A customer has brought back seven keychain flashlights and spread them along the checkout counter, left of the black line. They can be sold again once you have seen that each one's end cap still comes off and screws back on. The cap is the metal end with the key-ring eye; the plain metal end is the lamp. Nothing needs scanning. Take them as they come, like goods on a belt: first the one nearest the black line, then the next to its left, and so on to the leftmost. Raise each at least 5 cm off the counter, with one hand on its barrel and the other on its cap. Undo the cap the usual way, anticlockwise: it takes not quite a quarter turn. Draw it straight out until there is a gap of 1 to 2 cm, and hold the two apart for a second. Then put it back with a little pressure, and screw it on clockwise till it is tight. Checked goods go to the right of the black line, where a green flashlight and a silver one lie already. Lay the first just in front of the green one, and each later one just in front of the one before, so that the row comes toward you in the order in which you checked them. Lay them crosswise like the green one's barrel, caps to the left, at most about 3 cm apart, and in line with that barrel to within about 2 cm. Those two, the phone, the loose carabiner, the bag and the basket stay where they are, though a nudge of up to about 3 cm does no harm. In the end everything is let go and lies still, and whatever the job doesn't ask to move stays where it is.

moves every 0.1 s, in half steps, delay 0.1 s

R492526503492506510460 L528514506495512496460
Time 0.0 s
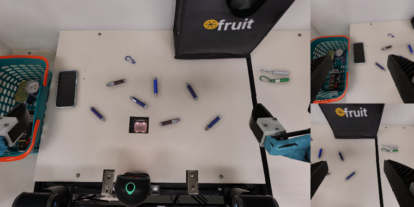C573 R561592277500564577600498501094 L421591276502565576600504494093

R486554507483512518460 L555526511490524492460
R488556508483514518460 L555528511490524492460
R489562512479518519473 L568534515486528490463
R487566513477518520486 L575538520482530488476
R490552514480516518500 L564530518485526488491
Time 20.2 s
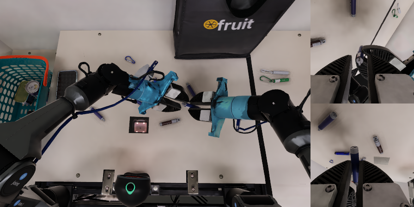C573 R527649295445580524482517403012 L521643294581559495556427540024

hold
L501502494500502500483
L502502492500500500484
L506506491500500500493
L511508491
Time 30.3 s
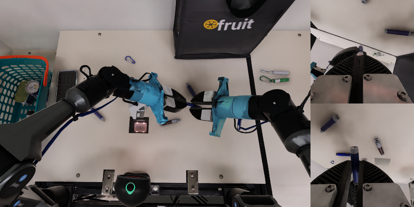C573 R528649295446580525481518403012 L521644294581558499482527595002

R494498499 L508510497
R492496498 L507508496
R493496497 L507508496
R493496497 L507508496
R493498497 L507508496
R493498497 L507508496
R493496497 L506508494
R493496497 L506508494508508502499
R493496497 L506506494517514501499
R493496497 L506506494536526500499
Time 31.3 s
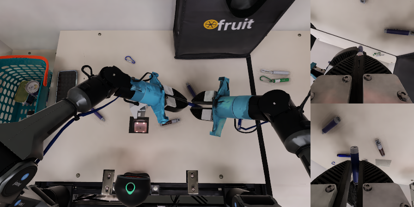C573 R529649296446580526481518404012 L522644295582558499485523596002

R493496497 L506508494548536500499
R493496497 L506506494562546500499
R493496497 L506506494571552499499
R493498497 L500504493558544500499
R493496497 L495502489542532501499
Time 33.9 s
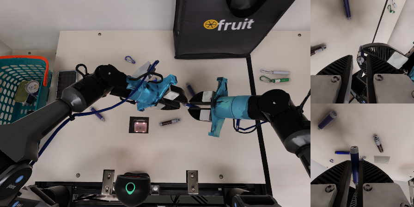C573 R527648295444579524481516403012 L517640295581558497557421522021

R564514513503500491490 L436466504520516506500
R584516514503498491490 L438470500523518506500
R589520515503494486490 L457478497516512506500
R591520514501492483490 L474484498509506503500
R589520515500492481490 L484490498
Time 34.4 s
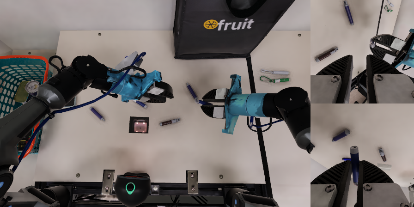C573 R539649298448581527483521404012 L509636297579561498561421508021

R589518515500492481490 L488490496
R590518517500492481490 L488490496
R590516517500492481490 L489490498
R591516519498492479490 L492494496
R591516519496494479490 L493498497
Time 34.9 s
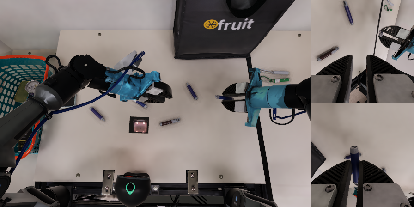C573 R556651303457586526491524403012 L508635296579561498561421506021

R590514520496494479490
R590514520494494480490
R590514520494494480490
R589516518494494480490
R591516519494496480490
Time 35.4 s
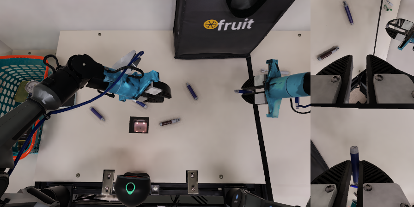C573 R575652310469592523499524403012 L507634296579561498561421506021

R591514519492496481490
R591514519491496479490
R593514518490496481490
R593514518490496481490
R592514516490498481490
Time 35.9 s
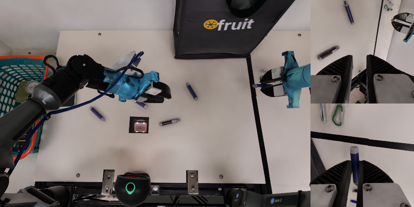C573 R591653315479596520504521402012 L507635296579561497561421507021

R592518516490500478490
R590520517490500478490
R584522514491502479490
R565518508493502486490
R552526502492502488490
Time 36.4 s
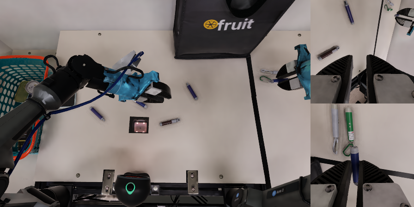C573 R607655321492598516509516402012 L507635296579561497561421507021

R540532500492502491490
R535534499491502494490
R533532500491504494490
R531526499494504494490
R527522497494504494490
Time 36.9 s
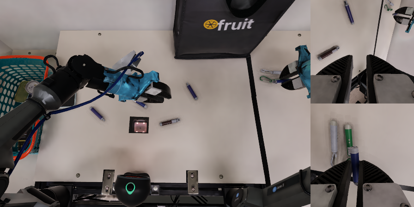C573 R613661322496599511510511401012 L507635296579561497561421507021

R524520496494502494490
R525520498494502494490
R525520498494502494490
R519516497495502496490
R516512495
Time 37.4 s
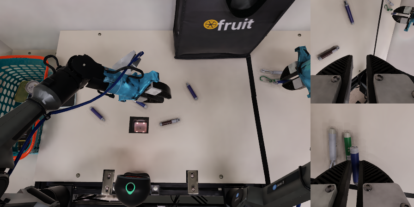C573 R615663323498600509510509401012 L507635296579561497561421507021

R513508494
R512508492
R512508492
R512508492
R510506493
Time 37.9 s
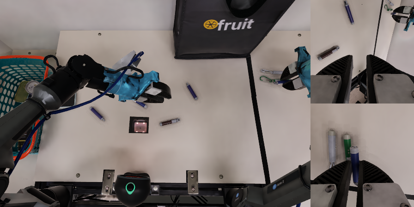C573 R616664322499600508510508401012 L507635296579561497561421507021

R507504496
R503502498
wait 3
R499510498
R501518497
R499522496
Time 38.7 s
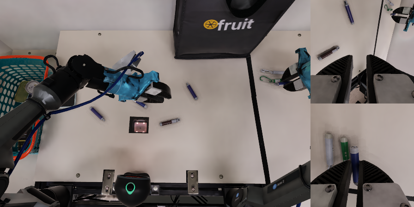C573 R617665321499600507510507401012 L507635296579561497561421507021

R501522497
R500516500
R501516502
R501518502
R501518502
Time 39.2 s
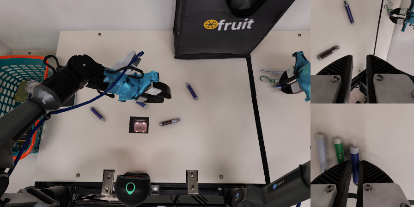C573 R617669320499600506509506401012 L507635296579561497561421507021

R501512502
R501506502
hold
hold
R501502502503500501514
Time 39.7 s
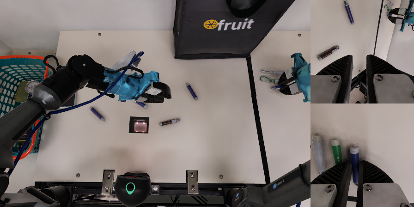C573 R617670320499600506509506401012 L507635296579561497561421507021

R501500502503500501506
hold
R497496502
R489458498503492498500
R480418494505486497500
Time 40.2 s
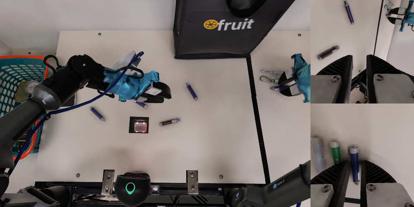C573 R617671320499600507509507401018 L507635296579561497561421507021

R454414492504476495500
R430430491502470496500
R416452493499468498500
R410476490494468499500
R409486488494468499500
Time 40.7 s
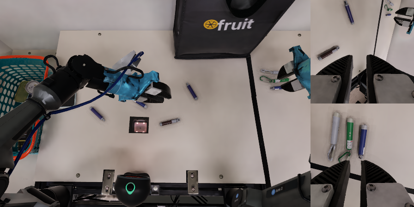C573 R608658320501599511525511404018 L507635296579561497561421507021

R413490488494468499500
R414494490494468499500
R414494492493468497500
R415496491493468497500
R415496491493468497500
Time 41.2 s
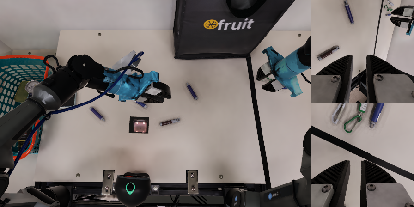C573 R587657319498600507547507412018 L507635296579561497561421507021

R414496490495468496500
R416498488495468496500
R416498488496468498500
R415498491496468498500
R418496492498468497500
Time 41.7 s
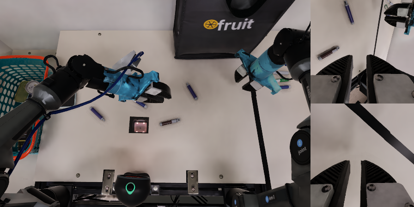C573 R571658318498600505564505423018 L507635296579561497561421507021

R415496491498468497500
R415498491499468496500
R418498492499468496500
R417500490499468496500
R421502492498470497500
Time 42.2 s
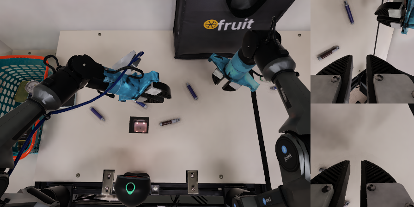C573 R552658317498600503579504439018 L507635296579561497561421507021

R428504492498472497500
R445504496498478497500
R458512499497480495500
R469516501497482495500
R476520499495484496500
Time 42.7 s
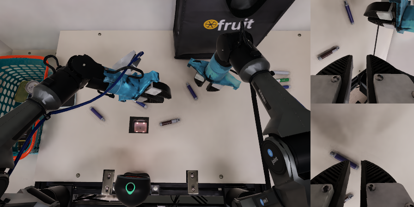C573 R539659316498600503588503453018 L507635296579561497561421507021

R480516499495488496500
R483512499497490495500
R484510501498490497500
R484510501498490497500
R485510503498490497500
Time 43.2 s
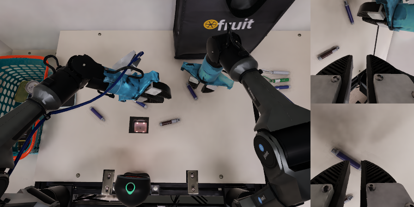C573 R535663315500600500591500459018 L507635296579561497561421507021

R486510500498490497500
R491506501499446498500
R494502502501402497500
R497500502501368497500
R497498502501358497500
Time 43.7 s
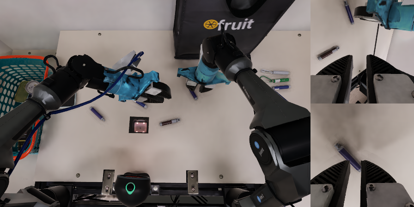C573 R533664314500600499600500492018 L507635296579561497561421507021

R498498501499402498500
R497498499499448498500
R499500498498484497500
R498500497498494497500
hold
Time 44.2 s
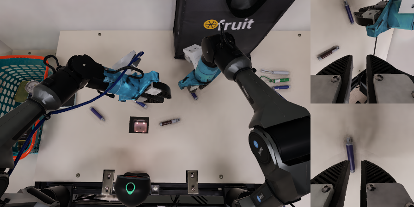C573 R533664314499600500591501542018 L507635296579561497561421507021

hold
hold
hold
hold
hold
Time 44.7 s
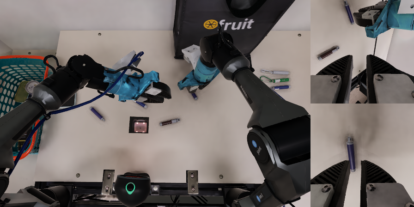C573 R533664314500600499590500543018 L507635296579561497561421507021

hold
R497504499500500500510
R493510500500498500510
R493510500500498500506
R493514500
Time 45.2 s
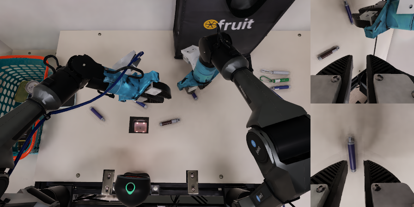C573 R532665313501600498590500544026 L507635296579561497561421507021

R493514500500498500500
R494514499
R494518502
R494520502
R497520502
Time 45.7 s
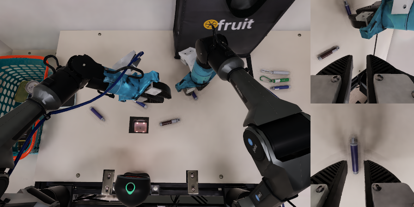C573 R531667313501600497589500545027 L507635296579561497561421507021

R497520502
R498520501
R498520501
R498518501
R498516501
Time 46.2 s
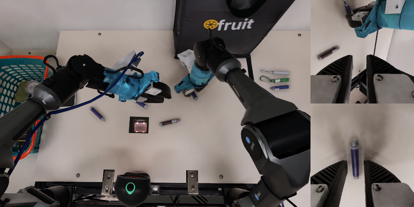C573 R531670313501600497589500546027 L507635296579561497561421507021

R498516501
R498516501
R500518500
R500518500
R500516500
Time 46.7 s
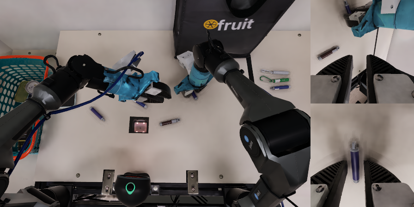C573 R530672313501600497589500546027 L507635296579561497561421507021

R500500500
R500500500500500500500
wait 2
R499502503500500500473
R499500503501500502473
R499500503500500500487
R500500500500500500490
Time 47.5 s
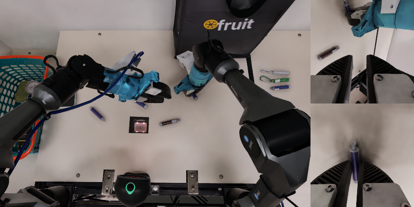C573 R530672313501600497589500546011 L507635296579561497561421507021

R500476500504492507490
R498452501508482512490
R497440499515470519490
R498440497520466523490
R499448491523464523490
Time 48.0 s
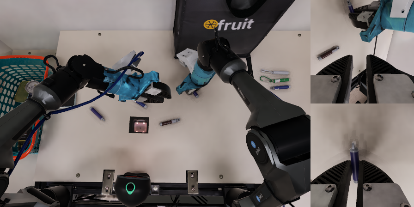C573 R530666312496600501583503556011 L507635296579561497561421507021

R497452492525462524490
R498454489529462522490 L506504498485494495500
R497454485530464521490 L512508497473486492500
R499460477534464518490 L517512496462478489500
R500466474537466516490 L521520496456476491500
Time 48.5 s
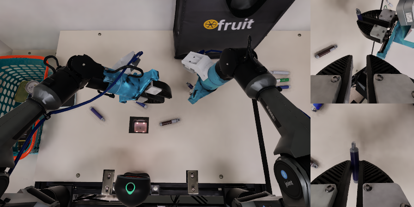C573 R530658308479597513564504576012 L508634296580559497559421514021

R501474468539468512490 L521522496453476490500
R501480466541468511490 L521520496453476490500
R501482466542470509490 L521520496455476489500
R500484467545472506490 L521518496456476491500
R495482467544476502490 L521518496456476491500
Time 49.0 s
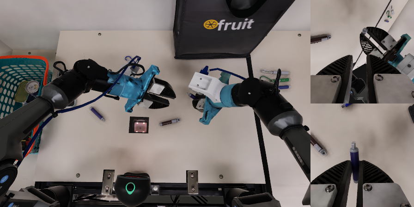C573 R531655298464588530542486590012 L512638295585552495547427550021

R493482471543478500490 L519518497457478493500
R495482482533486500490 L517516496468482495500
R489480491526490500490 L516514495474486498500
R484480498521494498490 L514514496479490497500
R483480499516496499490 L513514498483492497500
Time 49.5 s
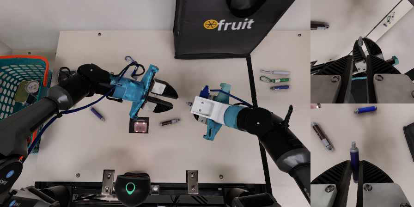C573 R529654293461581543531468590012 L513639295588548495538438568021

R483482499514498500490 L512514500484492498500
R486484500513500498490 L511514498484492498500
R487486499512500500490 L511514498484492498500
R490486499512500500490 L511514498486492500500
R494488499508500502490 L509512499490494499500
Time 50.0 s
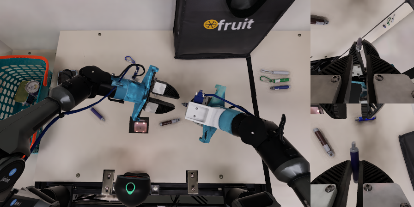C573 R526651293460578548527460588012 L515640295589546495533444576021

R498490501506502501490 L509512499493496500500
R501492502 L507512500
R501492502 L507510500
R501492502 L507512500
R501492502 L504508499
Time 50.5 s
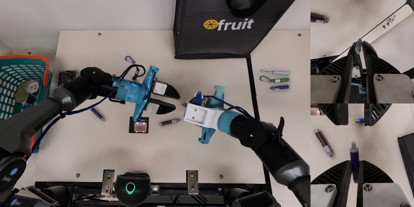C573 R525651292460578549526459587012 L515641294589546495532445577021

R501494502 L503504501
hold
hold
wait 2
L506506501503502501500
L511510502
